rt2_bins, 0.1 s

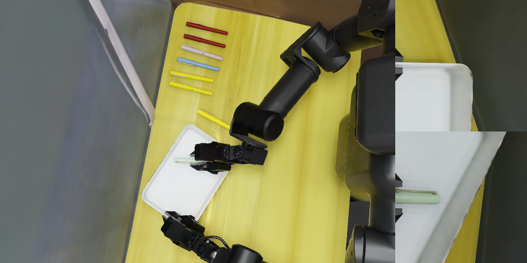R 374 60 22, 66 11 -74, 15 -99 0, 23. L 425 239 37, 63 -33 -71, -43 -90 3, 5. Camera 351 188 1194, 3 -18 -98, -99 -15 0

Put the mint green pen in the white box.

0 128 128 135 128 127 128 191 128 128 128 128 128 128 255
